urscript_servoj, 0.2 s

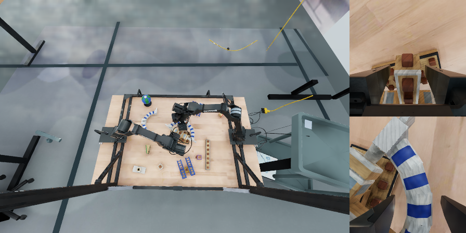R joints -14 119 92 -44 -6 -22, 97 4 88, -3 35 -94, 99 14 2, 49. L joints -15 122 95 -58 -19 -74, -71 32 73, 28 -18 -94, 53 85 0, 53. Camera -290 22 1046, 41 1 -91, 2 -100 0
servoj([-0.2408, 2.0706, 1.6080, -0.7683, -0.1081, -0.3782]) # right
rq_move(100) # right
servoj([-0.2678, 2.1327, 1.6656, -1.0073, -0.3264, -1.2910]) # left
rq_move(85) # left

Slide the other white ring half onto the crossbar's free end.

servoj([-0.2417, 2.0700, 1.6059, -0.7696, -0.1058, -0.3782]) # right
rq_move(93) # right
servoj([-0.2672, 2.1327, 1.6661, -1.0088, -0.3272, -1.2910]) # left
rq_move(77) # left
